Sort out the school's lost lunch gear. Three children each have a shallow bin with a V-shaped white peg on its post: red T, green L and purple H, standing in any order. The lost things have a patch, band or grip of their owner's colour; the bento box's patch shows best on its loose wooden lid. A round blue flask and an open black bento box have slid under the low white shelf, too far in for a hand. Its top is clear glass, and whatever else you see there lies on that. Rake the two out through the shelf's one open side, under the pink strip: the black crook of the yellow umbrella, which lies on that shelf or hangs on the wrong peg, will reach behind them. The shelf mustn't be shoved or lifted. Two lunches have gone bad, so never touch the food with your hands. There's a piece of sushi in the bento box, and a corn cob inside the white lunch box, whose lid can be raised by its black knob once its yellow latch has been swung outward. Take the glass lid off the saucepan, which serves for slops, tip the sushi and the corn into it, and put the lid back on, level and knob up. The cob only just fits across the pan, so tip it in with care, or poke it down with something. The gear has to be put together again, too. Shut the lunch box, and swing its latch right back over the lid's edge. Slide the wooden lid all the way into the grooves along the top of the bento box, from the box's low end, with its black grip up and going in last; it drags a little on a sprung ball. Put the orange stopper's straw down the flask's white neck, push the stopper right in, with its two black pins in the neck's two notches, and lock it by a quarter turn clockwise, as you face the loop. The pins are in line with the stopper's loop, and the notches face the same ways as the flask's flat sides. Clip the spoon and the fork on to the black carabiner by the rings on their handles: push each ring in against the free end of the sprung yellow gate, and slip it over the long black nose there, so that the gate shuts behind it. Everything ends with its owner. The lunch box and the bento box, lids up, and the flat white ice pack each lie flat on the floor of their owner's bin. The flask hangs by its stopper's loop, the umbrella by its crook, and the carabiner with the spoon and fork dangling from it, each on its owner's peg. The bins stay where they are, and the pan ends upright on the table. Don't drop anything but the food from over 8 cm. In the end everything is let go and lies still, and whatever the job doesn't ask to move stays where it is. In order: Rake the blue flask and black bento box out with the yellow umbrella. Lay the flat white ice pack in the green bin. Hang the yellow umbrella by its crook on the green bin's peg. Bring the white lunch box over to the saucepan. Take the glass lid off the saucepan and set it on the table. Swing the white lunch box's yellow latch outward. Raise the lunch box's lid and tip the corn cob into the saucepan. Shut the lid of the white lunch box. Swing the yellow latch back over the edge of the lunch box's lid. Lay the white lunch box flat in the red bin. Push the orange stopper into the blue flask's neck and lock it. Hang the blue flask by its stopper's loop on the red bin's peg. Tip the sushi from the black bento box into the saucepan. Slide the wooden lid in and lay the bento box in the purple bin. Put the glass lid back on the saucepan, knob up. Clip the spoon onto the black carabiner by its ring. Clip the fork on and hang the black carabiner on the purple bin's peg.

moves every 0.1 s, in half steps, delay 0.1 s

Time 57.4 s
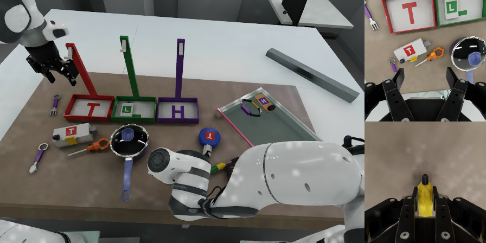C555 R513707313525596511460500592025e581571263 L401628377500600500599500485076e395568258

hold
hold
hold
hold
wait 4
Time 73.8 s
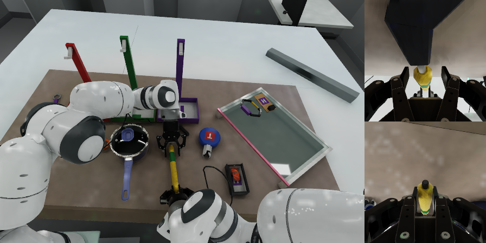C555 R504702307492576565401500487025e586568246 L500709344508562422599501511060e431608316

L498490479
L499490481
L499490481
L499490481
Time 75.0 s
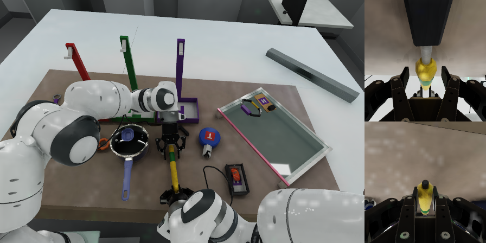C555 R504702307492576565401500487025e586568246 L499708340509564423599500512060e429603313

L503500507
L505500507
L504500505
L506502504
L504502505
L504502505
L504502505
L503502503
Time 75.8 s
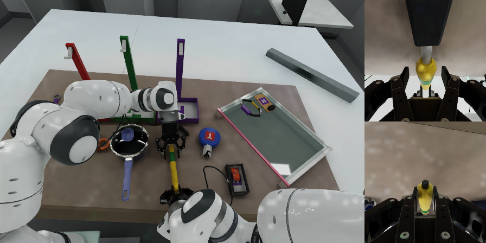C555 R504702307492576565401500487025e586568246 L499708341510564424599500512060e429603313

hold
hold
hold
hold
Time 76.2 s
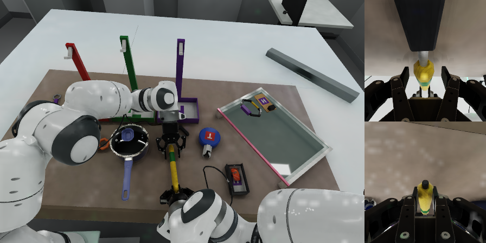C555 R504702307492576565401500487025e586568246 L500708341510564424599500512060e429604314

L497498499
L497498499
hold
hold
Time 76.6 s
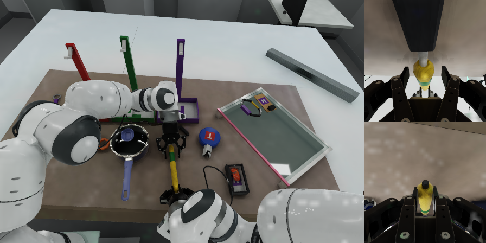C555 R504702307492576565401500487025e586568246 L500708341510563423599500512060e429604314

hold
L498500501500500500460
L498500501500500500460
L498500501500500500460
L498500501500500500460
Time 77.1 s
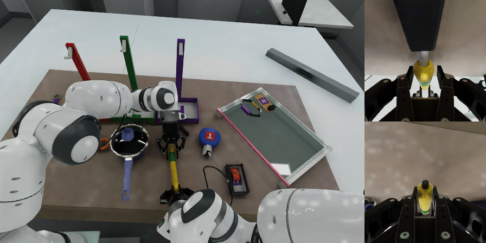C555 R504702307492576565401500487025e586568246 L500708341510563423599500512038e429604314

L498500501500500500470
L500500500500500500475
L500500500500500500475
L500500500500500500475
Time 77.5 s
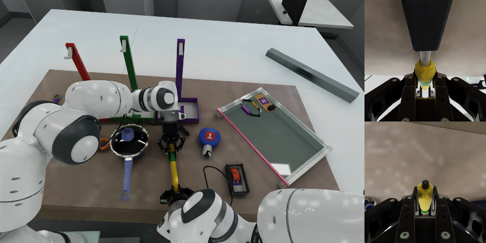C555 R504702307492576565401500487025e586568246 L500708341510563423599500512025e429604314

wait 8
R497500499498500501536
R497500499498500501536
R497500499498500501536
R499500498498500501529
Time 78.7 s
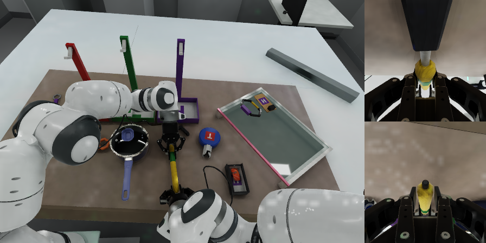C555 R504702307492576565401500487038e586568246 L500708341510563423599500512025e429604314

R499500498498500501516
hold
hold
hold
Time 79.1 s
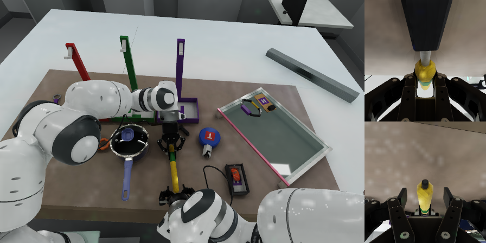C555 R504702307492576565401500487061e586568246 L500708341510563423599500512025e429604314

hold
hold
hold
hold
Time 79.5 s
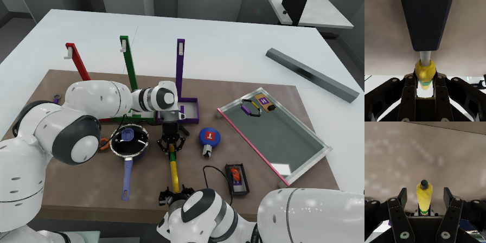C555 R504702307491576564401499487061e586568246 L500708341510563423599500512025e429604314

hold
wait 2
R506490472
R510480444
R514476432
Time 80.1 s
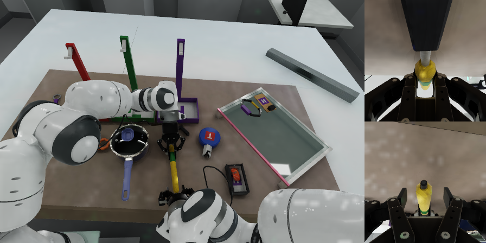C555 R503701305492577563401499488061e587567245 L500708341510563423599500512025e429604314

R525466423
R533462422507502501500
R545456441506514504500 L493470503
R553450461507524506500 L485442506
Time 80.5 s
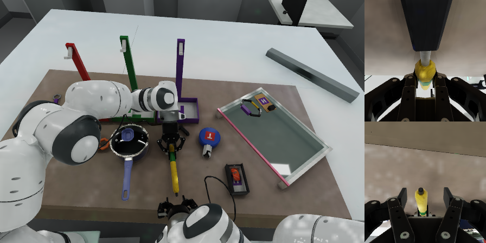C555 R504698294492578562401498489061e592567236 L500708341510563423599500512025e429604314

R547460483507522506500 L483438507
R550460501505526507500 L480418508
R555464513502534510500 L477406507
R549474515500530506500 L480418504
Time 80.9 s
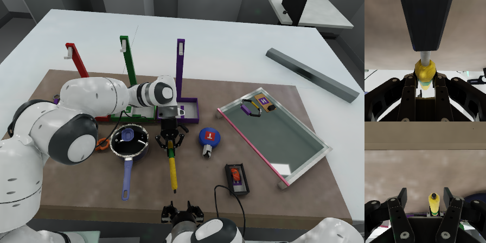C555 R509691290495578563400493501060e601568227 L498701343510562422599499511025e428602313

R548472513501530508500 L480412504505498502490
R548472511500532506500 L480410504508496503490
R549474510500532506500 L480412504510496503490
R548472511501532508500 L479404506514496503490
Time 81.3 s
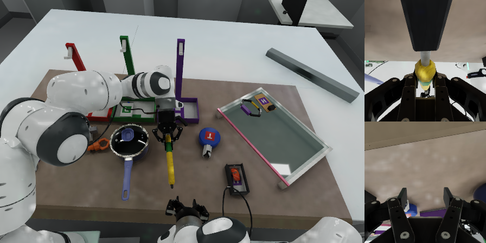C555 R513687292501579562402488517060e607569223 L496689345510564423599498511025e425597310

R548472511501532508500 L476400510517496504490
R549472510501534508500 L472398511519494503490
R542480507502526506500 L474422506515496505490
R541480505503528507500 L472424505517496506490
